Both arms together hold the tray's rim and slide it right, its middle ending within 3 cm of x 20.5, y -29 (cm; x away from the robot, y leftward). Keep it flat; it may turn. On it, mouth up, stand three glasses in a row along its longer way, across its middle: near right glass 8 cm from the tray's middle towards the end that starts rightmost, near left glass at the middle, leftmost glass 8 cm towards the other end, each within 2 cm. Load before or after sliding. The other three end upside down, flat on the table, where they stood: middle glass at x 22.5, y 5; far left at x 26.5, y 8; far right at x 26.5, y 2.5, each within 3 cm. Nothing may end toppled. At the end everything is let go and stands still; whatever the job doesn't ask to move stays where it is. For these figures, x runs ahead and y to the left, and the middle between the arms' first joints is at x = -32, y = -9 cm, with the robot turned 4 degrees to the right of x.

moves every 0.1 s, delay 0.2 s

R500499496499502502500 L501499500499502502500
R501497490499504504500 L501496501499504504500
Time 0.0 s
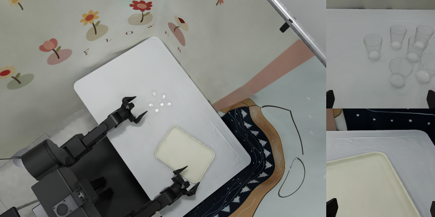C580 R539839221576535555558502418099e447837142 L471844315573540555560500420099e369838252

R501492482497507507460 L503491503499509506461
R501487474496511509460 L505482506499512508461
R501482470496513510460 L506476510499515511476
R499482470496513512472 L509474507498518513500
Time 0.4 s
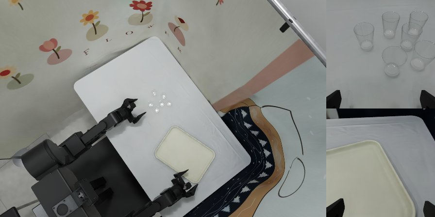C580 R539840214575549545551502414064e447838142 L471845313573553544551501414064e368836258

R502482475498511508488 L508474509499519514500
R505480483500508504500 L508475509499519513500
R503487491500505503500 L507481508498518514500
R503490496501503500500 L506486509497517515500
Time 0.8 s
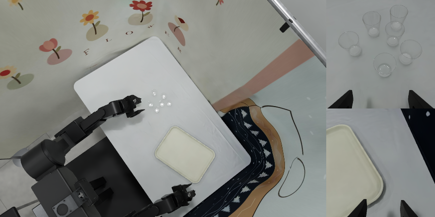C580 R538838203571563531539502408035e447838144 L473838313570568522528502404059e371832275

R502492499 L507495509498514513500
R502493499 L508501510499510510500e509475540
R502493500502502498500 L506511505498506507500e502479529
R502494500 L503516507501503505500
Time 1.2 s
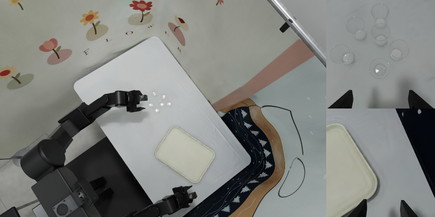C580 R538837202570565528536502407035e448838144 L477834313559581500502499400059e376824293

R501495500 L503514505
R501495501 L503510503e500492510
R501496501 L503503503e499492510
R501497501 L499500504
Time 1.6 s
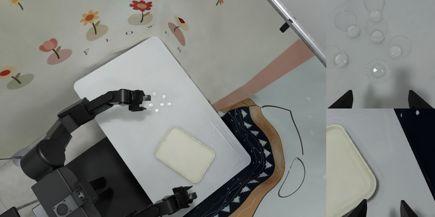C580 R538836201571565528535502406035e448838145 L478839314555583499500499400059e377820298

R501498500 L500497506
L500497506
L501497506
L500497506
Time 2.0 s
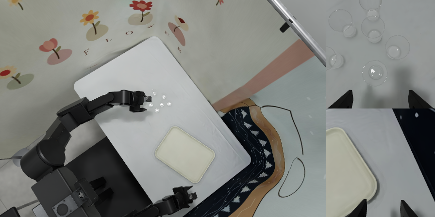C580 R538836202571564528535503406035e448838145 L478840313554584499499499400059e377819299

L500497504
L500499502
hold
hold
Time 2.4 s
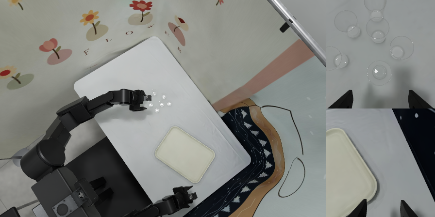C580 R538836202571564528535503406035e448838145 L478840315555584500499500400059e377818300

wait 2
L501502500
L502505500
L503510500
L505514499e502496505
L507517499e505497504
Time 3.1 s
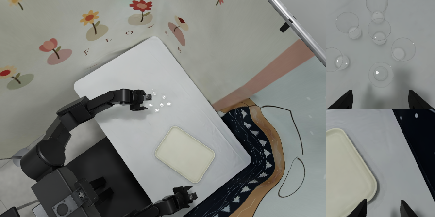C580 R538835202571564528535503406035e448838145 L479841316556583500500500400059e377818301

L507518500
L508515501
L511512497
L512508494
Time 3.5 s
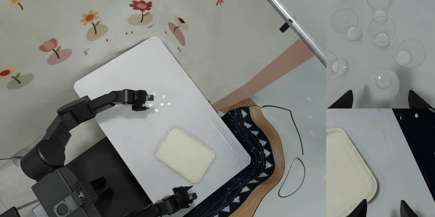C580 R538835202571564528535503406035e448838145 L481846316555583500500500400059e378817302

L510505494
L506503496
L504502495
L504502494500501500495
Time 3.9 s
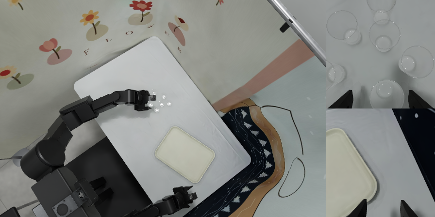C580 R538835202571564528535503406035e448838145 L484848317555584500501500400059e381818302

L503502494500502500495
L503501494500501500490
L503501495500501500490
L503500495500501500490
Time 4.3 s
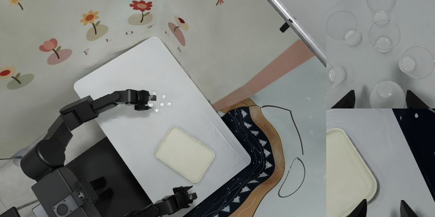C580 R538835202571564528535503406035e448838145 L484848316555584500500500400051e381818301

L502500498500500500490
L501499499500500500490
L500499499500500500490
L500499500500500500490
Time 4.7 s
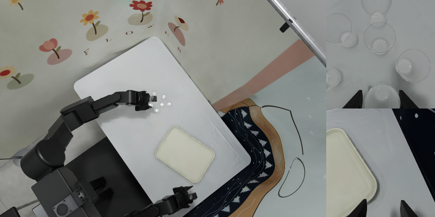C580 R539835202571564528535503406035e448838145 L484848315555584500499500400034e381818301

L500500500500500500490
L500500500500500500495
L500500500500500500495
L500500500500500500495
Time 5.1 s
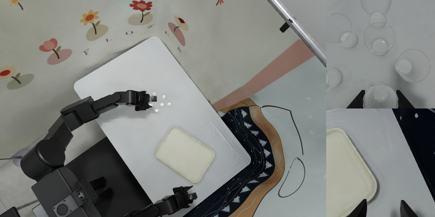C580 R539835202571564528535503406035e448838145 L484849315555584500499500400032e382818301

L500500500500500500505
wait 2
L500494500
L500488500
L502475499
L503464498
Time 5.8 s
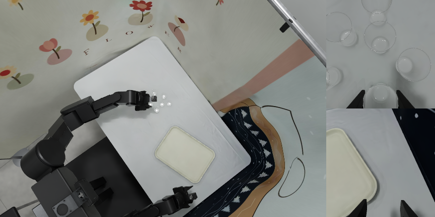C580 R539835202571564528535503406035e448838145 L484848315553585499499500400032e382818302

L510456492501502497500
L514457485501503497500e513488513
L524467468501505497500e522491509
L528478456502509499500
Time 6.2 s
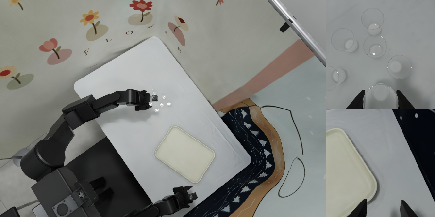C580 R539835202571564528535503406035e448838145 L487834312554584498500498400032e387816303

L533489448500509499500
L539493442500509498500
L538496440500509499500e542497494
L537498442499509500500e541492496
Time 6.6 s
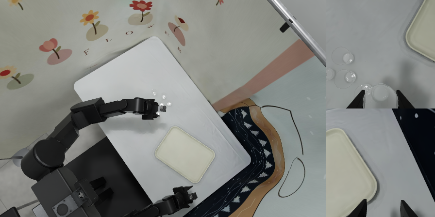C580 R539835202571564528535503406035e448838145 L498829297554584495490500400032e397815303

L535500446501510501500
L537502446499507500500
L535509445499508501500
L533513450500507501500e538493483
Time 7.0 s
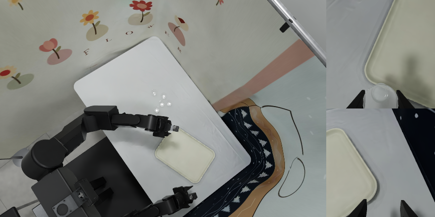C580 R539835202571564528535503406035e448838145 L512827274554584489478501402032e414814298

L528523461501505502500e531492487
L524530466501506502500
L518537473500504502500
L513540479500502503500
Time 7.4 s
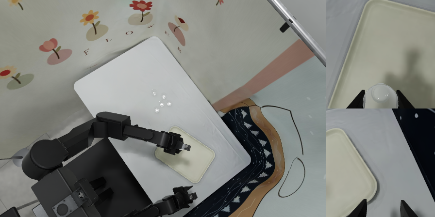C580 R539835202571564528535503406035e448838145 L527833252554582482467500405032e429813290

L506536490500501503500
L501533495500500504500
L498524500
L497517499
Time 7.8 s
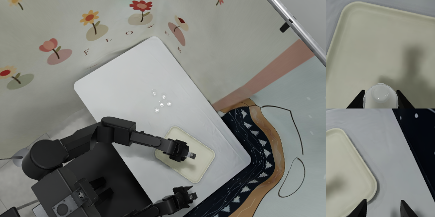C580 R539835202571564528535503406035e448838145 L532842246553583481465501406032e434813285

L496511498
L496509497
L495508497
L496508497
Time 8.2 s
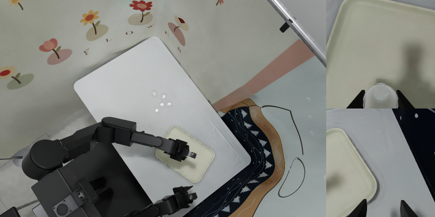C580 R539835202571564528535503406035e448838145 L532845247552583481465501406032e434813284

L496508497
L495508497
L496507497
L497505499
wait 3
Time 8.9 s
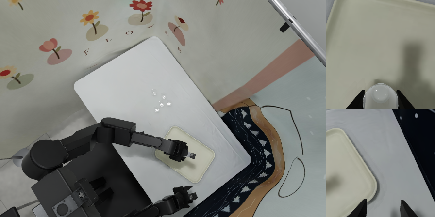C580 R539835202571564528535503406035e448838145 L531847246551584481465500406032e434814284

hold
L500500501
L499497501500500500528
L498493501500500500528
L495484503500500499518
L492475505
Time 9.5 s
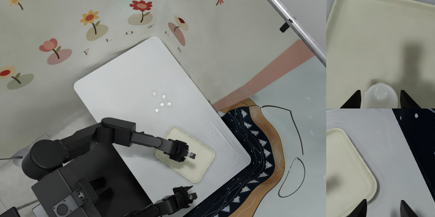C580 R539835202571564528535503406035e448838145 L531847246550584481465500406057e433814284

L486467515499497498500
L481464526500494498500
L474469536500492498500
L470474540499491498500e469496530
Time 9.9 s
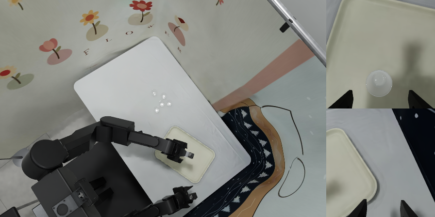C580 R539835202571564528535503406035e448838145 L526837250551585484468501405059e429814288

L465484547499489498500e461496532
L462490553502489499500
L460495550500488499500
L461497549500488499500
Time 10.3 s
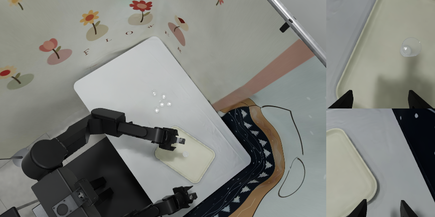C580 R539835202571564528535503406035e448838145 L514831268553584491483501401059e417813298

L461497550500488499500e454491524
L462496551500488499500e454487525
L462497552502489500500
L464499548500489499500
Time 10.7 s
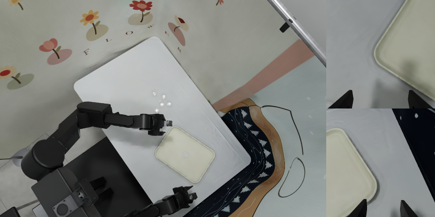C580 R539835202571564528535503406035e448838145 L499832288554584500500500400059e400812305

L471505538500490499500
L477509533500492500500
L489512519500496500500e486493506
L495514514500497501500e493494505
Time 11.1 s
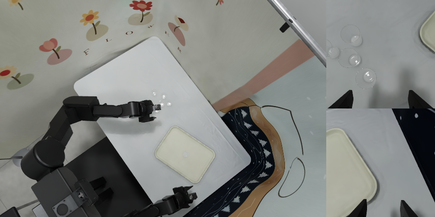C580 R539835202571564528535503406035e448838145 L488834303555583507513500401059e387810310

L497514509
L500510505
L500505503
L499503501
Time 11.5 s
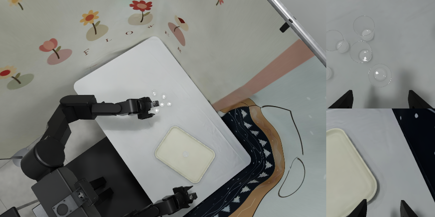C580 R539835202571564528535503406035e448838145 L488838307555583509516500401059e384809311

hold
hold
L499503500
L499505499
L501511499
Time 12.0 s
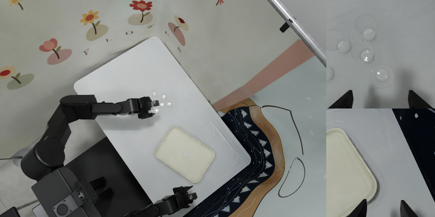C580 R539835202571564528535503406035e448838145 L488839307555583509516500401059e384809311

L501516499
L504519498
L508519498
L510515499
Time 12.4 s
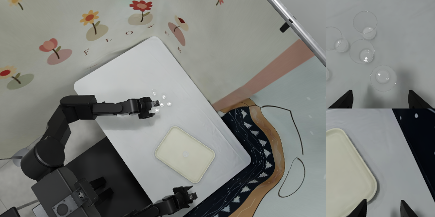C580 R539835202571564528535503406035e448838145 L488842307554583510516501401059e384810310

L511511501
L510505503
L509502502
L507496502
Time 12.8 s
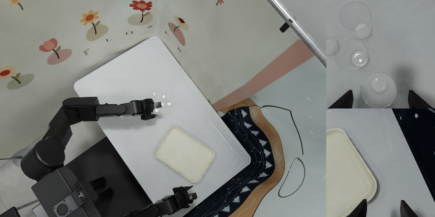C580 R539835202571564528535503406035e448838145 L491850306553584508516499401059e387811308

L507493502
L507492502501500498495
L507492502501500498495
L507492502501500498490
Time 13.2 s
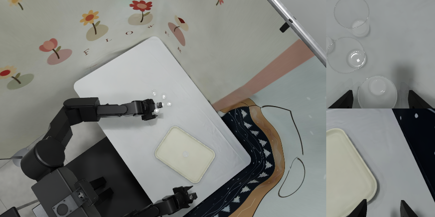C580 R539835202571564528535503406035e448838145 L491851306552585508517499401058e388812308

L506492502501500498490
L505494502501500499490
L502497501501500500490
L502498500500500500490
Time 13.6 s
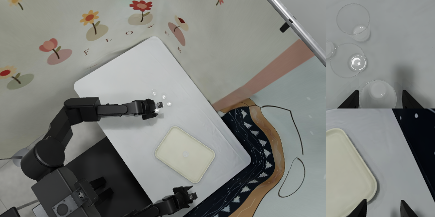C580 R539835202571564528535503406035e448838145 L492850307553584509516500401044e388812308

L501499499500500500490
L500500500500500500490
L500500500500500500490
L500500500500500500495
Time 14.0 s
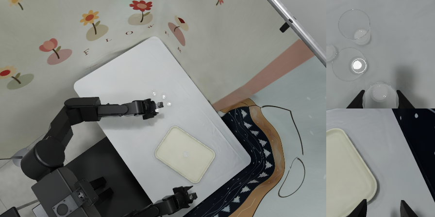C580 R539835202571564528535503406035e448838145 L493849307554584509516500401032e389812308

L500500500500500500495
L500500500500500500495
L500500500500500500505
hold
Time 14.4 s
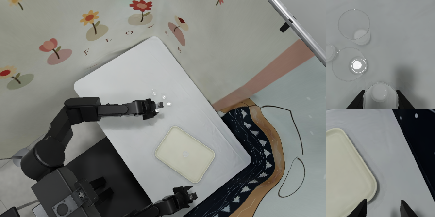C580 R539835202571564528535503406035e448838145 L493849307554584509516500401032e389811308

hold
L500495500
L500489500
L502477498
L505467495500502498500
L513459485500505497500
L518458478501506498500
